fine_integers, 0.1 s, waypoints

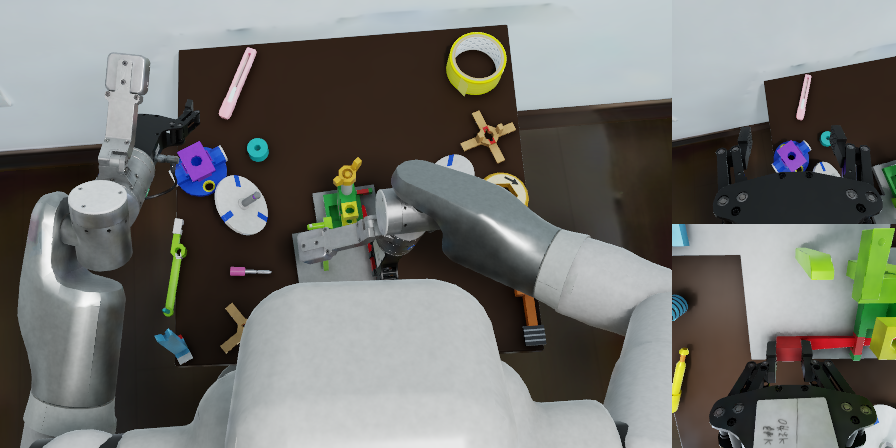R 315 -50 42, -2 14 -99, 99 12 -1, 21. L 463 238 305, 80 -8 -59, -12 -99 -2, 70. Camera 10 23 1291, 28 -1 -96, -3 -100 0
31512,-4967,4169,-20100,-22669,-1300,2132,46282,23806,30455,27620,-1824,14089,6980

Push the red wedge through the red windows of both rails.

33137,-4871,4169,-20049,-22591,-1144,752,46282,23806,30456,27620,-1824,14089,6980
